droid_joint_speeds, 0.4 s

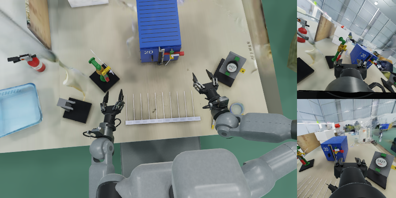R joints 31 22 -111 130 82 27 49, 487 -189 177, 89 21 -41, 18 -98 -10, 69. L joints 95 -74 -38 -123 -44 16 2, 433 225 154, 95 -19 -23, -5 -86 50, 80. Camera 109 85 1492, 20 -1 -98, -8 -100 0

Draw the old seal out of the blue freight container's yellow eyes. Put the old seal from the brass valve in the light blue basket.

[-0.35, 0.55, 0.37, -0.20, -0.06, 0.24, 0.48, 0.32, -0.07, -0.03, -0.05, 0.12, -0.43, 0.03, 0.05, 0.13]
